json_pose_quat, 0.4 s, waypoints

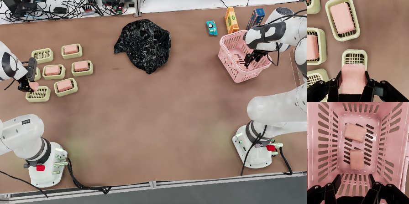R 397 -606 132, 0 0 -100, 37 -93 -1, 68. L 374 626 105, -1 0 -100, -100 1 1, 54. Camera -288 -18 1116, 45 -2 -90, -8 -100 -2
{"right": {"position": [0.397, -0.606, 0.132], "rotation": [0.003, -0.982, -0.187, 0.002], "gripper": 0.068}, "left": {"position": [0.374, 0.626, 0.105], "rotation": [0.004, 0.704, -0.710, -0.002], "gripper": 0.054}}

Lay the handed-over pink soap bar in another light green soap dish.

{"right": {"position": [0.401, -0.606, 0.064], "rotation": [0.002, -0.982, -0.190, -0.001]}, "left": {"position": [0.374, 0.627, 0.060], "rotation": [0.002, 0.704, -0.710, 0.000], "gripper": 0.013}}
